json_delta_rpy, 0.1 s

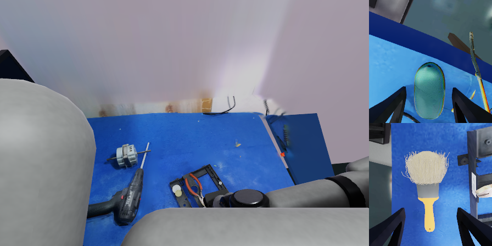R 215 -36 72, 0 0 -100, 96 26 0, 59. L 131 422 12, -1 -1 -100, -49 87 0, 52. Base. Camera 62 61 643, 69 0 -73, 0 -100 0

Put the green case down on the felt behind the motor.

{"right": {"grip": 0.67}, "left": {"grip": 0.55}}
